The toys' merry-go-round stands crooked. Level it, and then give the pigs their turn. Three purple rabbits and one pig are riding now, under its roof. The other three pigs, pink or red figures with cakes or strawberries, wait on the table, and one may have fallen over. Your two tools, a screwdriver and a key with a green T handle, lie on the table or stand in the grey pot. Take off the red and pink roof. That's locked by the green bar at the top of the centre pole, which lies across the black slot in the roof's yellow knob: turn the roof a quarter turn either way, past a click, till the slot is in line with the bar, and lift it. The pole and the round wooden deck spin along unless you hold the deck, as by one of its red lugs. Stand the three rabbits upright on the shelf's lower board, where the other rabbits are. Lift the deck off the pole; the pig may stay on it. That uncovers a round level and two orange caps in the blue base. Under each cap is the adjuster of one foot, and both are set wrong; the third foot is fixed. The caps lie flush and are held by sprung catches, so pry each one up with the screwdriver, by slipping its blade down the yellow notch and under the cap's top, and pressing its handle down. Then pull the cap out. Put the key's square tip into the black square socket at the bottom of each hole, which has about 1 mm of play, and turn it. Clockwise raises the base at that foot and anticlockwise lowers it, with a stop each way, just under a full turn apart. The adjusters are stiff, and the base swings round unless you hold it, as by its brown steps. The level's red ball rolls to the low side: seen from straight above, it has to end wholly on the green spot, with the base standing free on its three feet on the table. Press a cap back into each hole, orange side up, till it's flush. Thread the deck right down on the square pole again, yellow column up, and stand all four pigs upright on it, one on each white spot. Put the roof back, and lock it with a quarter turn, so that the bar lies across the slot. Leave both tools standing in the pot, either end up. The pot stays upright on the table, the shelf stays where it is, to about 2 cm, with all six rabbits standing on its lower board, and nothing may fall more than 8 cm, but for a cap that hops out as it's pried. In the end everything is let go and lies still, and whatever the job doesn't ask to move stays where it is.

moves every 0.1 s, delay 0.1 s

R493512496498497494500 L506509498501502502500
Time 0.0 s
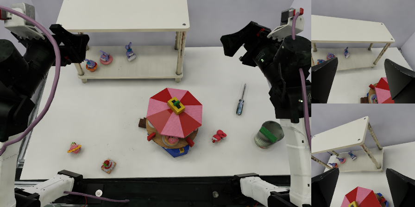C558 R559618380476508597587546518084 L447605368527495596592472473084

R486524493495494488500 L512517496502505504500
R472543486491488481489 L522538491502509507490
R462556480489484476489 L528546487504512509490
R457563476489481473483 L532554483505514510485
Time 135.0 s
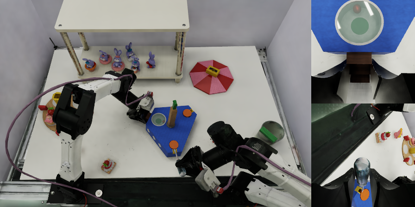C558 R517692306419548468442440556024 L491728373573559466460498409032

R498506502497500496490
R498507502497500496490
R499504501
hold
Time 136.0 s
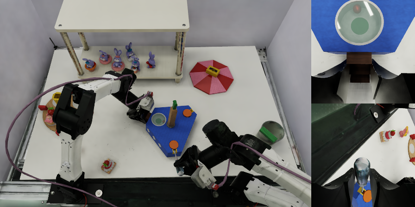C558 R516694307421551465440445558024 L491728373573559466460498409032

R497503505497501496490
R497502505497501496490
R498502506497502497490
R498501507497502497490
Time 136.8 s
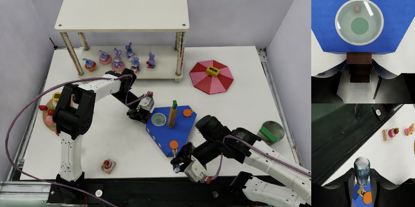C558 R513696309423553463437450560024 L491728373573559466460498409032

R500501502503503500490
R499503503507505501490
R500506502510506502490
R501511501512506501490
R501511501512506501490
R500511502512506501490
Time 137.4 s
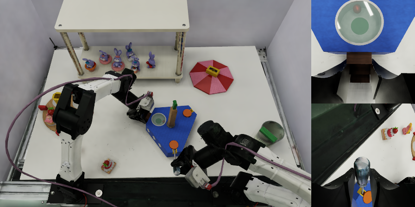C558 R514697307422554469439444557024 L491728373573559466460498409032

R500511504513507502490
R500511505513508502490
R500512506514508501490
R499512507515509501490
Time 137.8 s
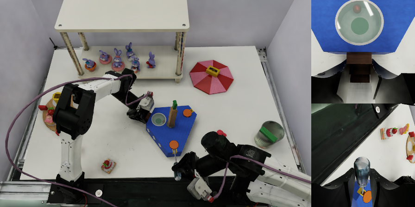C558 R514700304420555475441437550024 L491728373573559466460498409032

R498514508516509501490
R498514508517510501490
R498514508517510501490
R498514508518510501490
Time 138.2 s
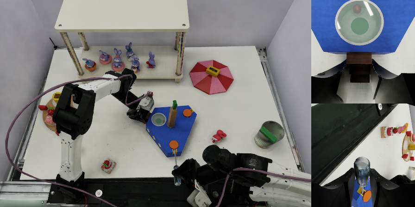C558 R514704301420558484441431541024 L491728373573559466460498409032

R498513509517510502490
R498512509517509503490
R498512509517509503490
R497512509517508504490
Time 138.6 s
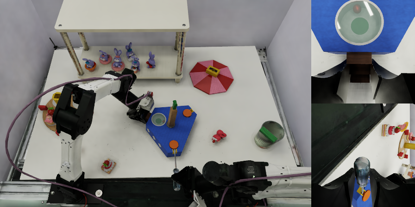C558 R514708299420560493441425532024 L491728373573559466460498409032

R497513508517508504490
R497513508516508504490
R498513505514506503490
R499514502511504501490
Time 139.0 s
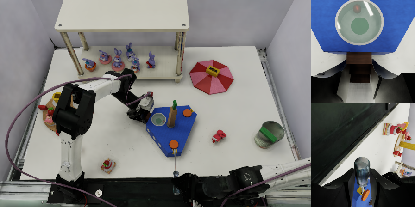C558 R514714298420560502441422520024 L491728373573559466460498409032

R499509504506504502490
R499505504503504502490
R499502505501504502490
R499502505501504502490
